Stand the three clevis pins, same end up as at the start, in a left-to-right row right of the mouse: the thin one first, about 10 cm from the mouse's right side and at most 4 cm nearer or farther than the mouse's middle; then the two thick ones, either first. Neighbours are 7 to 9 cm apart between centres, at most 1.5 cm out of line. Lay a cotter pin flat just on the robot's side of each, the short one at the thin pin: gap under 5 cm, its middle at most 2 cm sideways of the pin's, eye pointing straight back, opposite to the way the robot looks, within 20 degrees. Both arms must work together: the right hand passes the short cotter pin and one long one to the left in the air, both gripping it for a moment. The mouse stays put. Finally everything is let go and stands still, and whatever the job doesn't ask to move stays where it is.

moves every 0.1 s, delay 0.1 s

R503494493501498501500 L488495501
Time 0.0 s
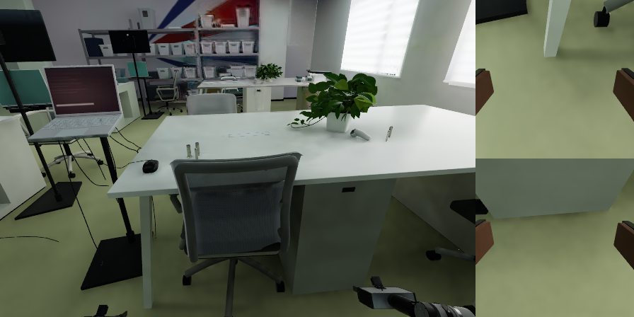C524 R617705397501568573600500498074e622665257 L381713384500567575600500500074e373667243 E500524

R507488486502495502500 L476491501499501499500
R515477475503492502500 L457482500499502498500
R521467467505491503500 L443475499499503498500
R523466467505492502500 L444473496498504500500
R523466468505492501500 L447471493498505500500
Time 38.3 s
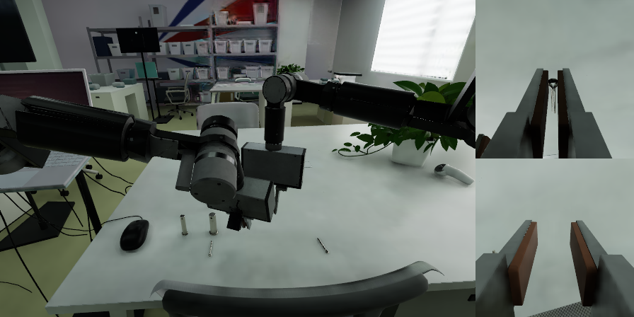C525 R522593370500600500594500467021e592523325 L501597361514592538406500535005e409514320 E500524

R538504496500487500500 L442508496496484501496
R538504495500488500500 L442508495496484500496e459497502
R530503497500491500500 L442510496496485501496e459500502
R520502498500494500500 L447512497496486501496
R510501499500497500500 L462518500497491500496
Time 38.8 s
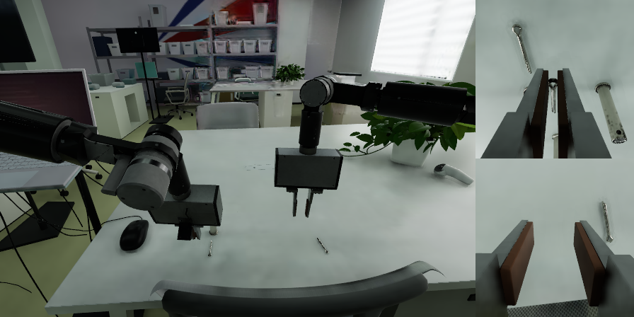C525 R540595368500600500599500488024e611520325 L470603358502595533400500506005e390512321 E500524

R503500500 L475525502499496500496
L487522502
L495515501
L498509500
L499505500
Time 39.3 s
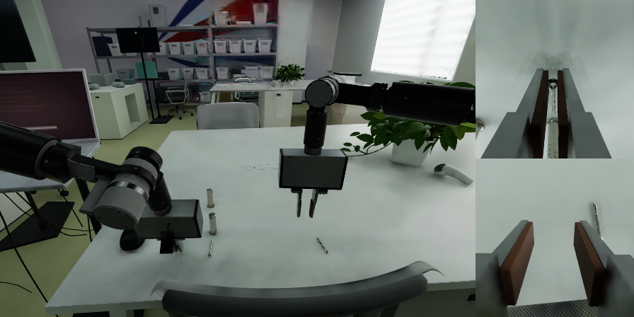C525 R541596367500600500599500489024e613520325 L460613359500595531400500500005e382515322 E500524

L500502500500500500518
L500501500500500500518
L500500500500500500507
hold
hold
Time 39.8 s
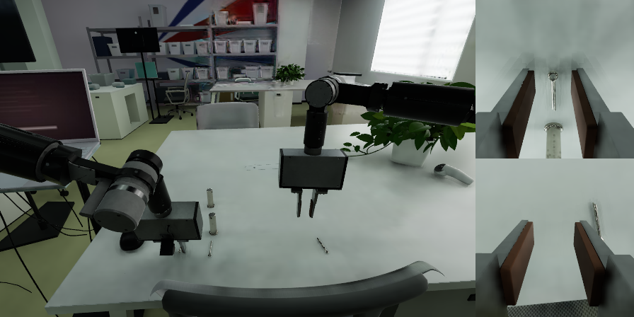C525 R541596367500600500599500489024e614521325 L460614359500595531400500500022e382515322 E500524

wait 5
R510506499500493500500 L500491500
R519513498500486500500 L500481500
R524525497500483500500 L501464504
R526535496500481500500 L502449507
R516528498500490499500 L508462524501504499510
R504517499 L514481541502508499510
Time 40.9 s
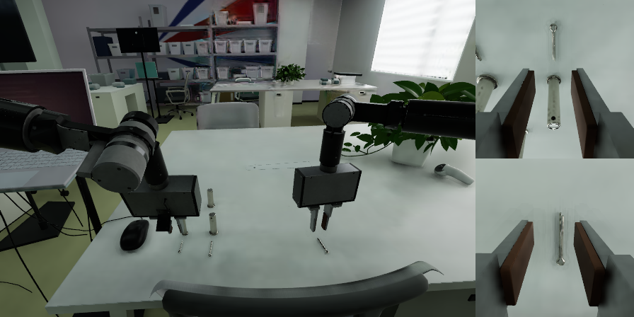C525 R552607366500600501599500516024e624525326 L461597362500595531400499502025e382511319 E500524

R500508499 L516491549502508499510
L518495555503509499507
L518497557503510500508
L519497559502510500507
L515499543501507500500
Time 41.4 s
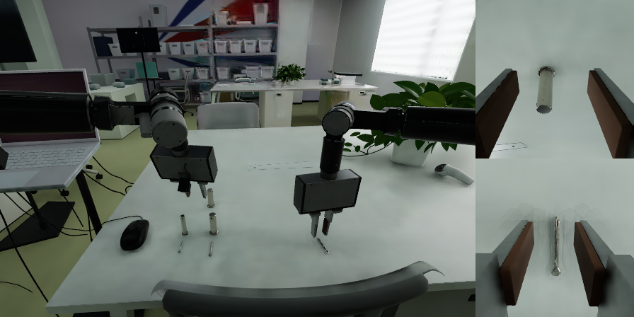C525 R552610366501600501599499517024e625526327 L470592391507593535402500520043e390519325 E500524

L510500527501504499500
L505500514
L501501502
hold
hold
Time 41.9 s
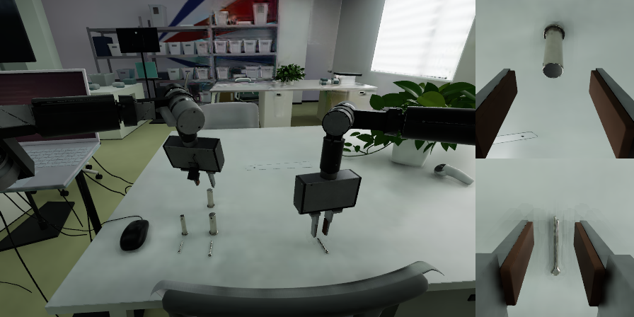C525 R552610366501600501599499517024e625526327 L474591402510593536403501526044e398525328 E500524

hold
R501503500500500501494 L501508504
R501506499499500501494 L502516508
R501508499499500500492 L503524511500501501500
R501510499500500500494 L504529512
R501508499 L503525509
R501506499 L502520507
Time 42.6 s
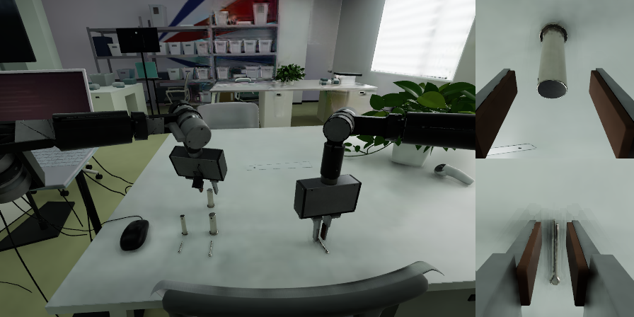C525 R552614366500600500599500516015e626528328 L476602407510593536404500526044e400531330 E500524

R500503500 L501512504500500500465
R500502500 L500506502500500500465
R500502500500500500485 L500502501500500500486
R500501500500500500485 L500502500500500500492
L500502499500500501492
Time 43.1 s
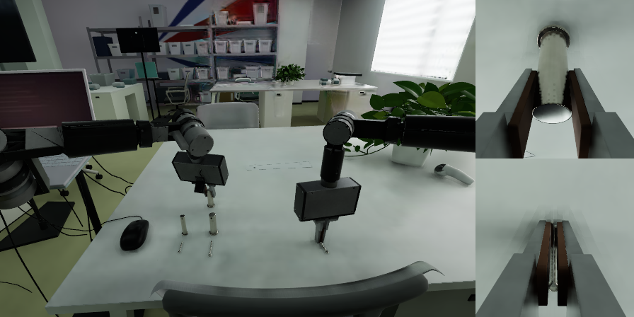C525 R553615366500600500599500516003e626529328 L476606409510593537404500526019e401534332 E500524

L500501499500500501492
hold
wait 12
R500495500 L500495498
R500490500 L501488497
R501479502500501500497 L514486484
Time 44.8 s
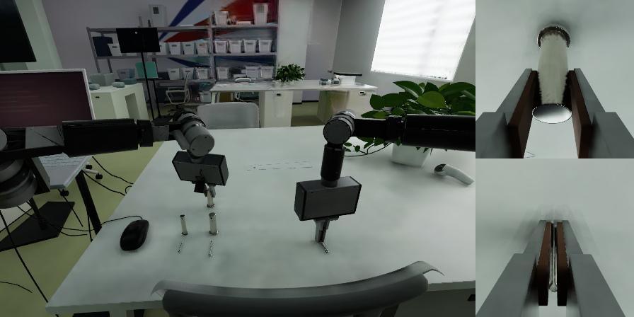C525 R553614366500600500599500516003e626528328 L476604408509593536404499526019e402533331 E500524

R503471504500503500497 L525488470
R506465509500508501497 L529493463
R509461513500513501497 L532497460500500499490
R506473509501510500497 L534498458
R503486505501505500498 L535499456
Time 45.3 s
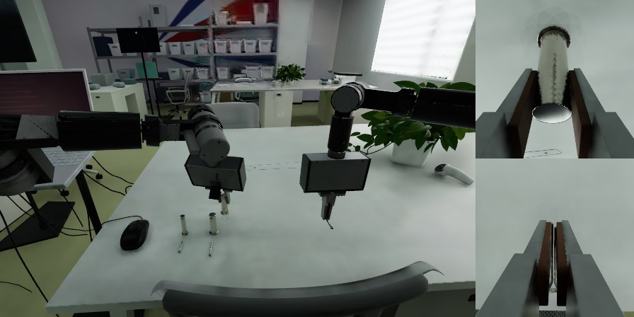C525 R556598369500600500600500503003e626522325 L491600390510593536403500526019e408526327 E500524

R501494502 L526506467
L517513479
L508512490e506508503
L501509498e501509505
L500507500
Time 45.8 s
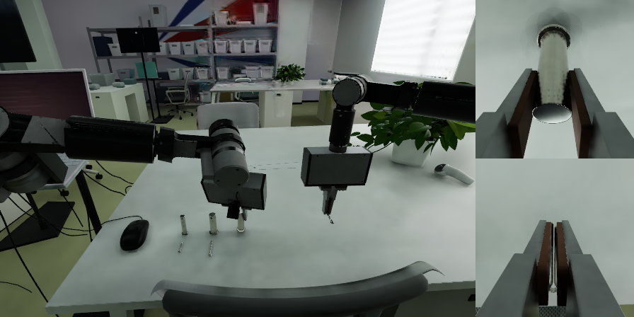C525 R556596370500600500600500500003e626520324 L501604377510593537403500526019e414525325 E500524

L500504500
L500502500499500500527
L500501500499500500527
L500500500500500500511
hold
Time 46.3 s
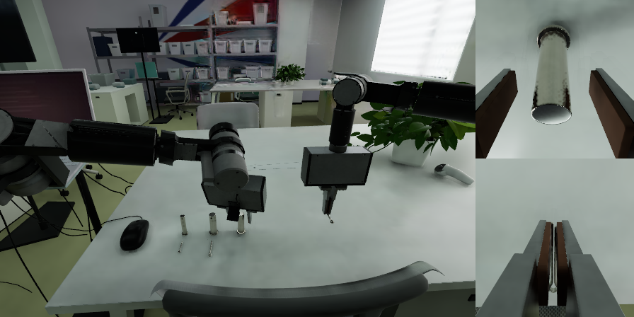C525 R556595370500600500600500500003e625520324 L501606377510593536403500526044e414525325 E500524

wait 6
R489502499 L499491496
R477503497501500500497 L498482492
R459505494503499500498 L490470488499499500500
R446507493504499500498 L482461484498498501500
R442507492504500499498 L470461483495497501500
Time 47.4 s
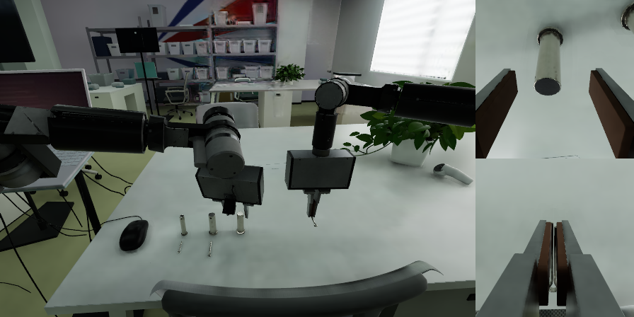C525 R543597369500600503600501500003e616520325 L497596373509593535403500525044e410520323 E500524

R442507492504500499498 L460465482493496501500
R441508492504499500498 L456465482493496501500
R442508492503499500498 L457466483493496501500
R450513494503500500498 L457466483493496501500
R457520496 L457466483493496501500
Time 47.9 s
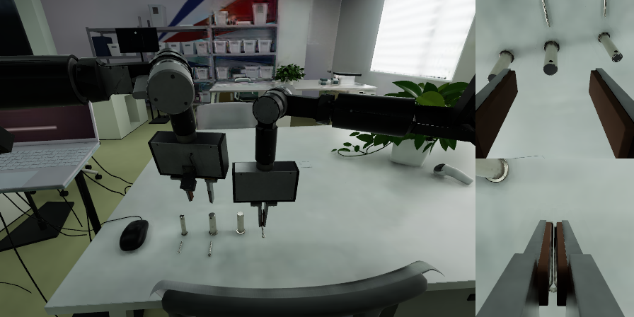C525 R511601365500599511600500500003e589523325 L475577363504597522401500517044e394510319 E500524

R474524501 L474479490496497501500
R486528503 L488490496
R494521503 L496496498
R498513501
R499507500e501511505
